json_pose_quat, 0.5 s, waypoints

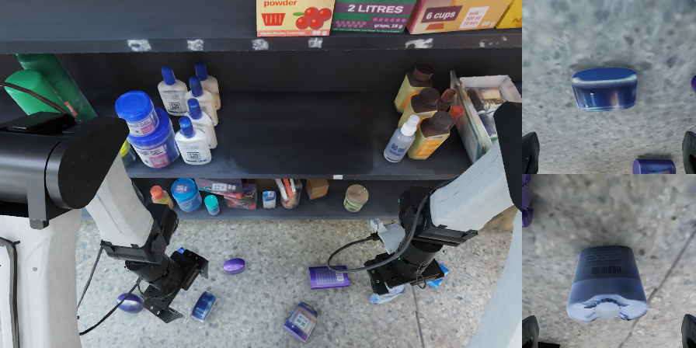R 224 -284 -145, -15 -6 -99, 25 -97 2, 90. L 204 155 -172, -14 -30 -94, 86 -51 4, 90. Camera 54 4 554, 53 0 -85, 0 -100 0
{"right": {"position": [0.224, -0.284, -0.145], "rotation": [0.020, 0.989, 0.124, -0.076], "gripper": 0.090}, "left": {"position": [0.204, 0.155, -0.172], "rotation": [0.099, 0.858, 0.486, -0.136], "gripper": 0.090}}

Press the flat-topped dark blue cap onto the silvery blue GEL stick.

{"right": {"position": [0.218, -0.283, -0.146], "rotation": [0.022, 0.987, 0.129, -0.094], "gripper": 0.089}, "left": {"position": [0.199, 0.146, -0.190], "rotation": [0.101, 0.846, 0.499, -0.158], "gripper": 0.089}}
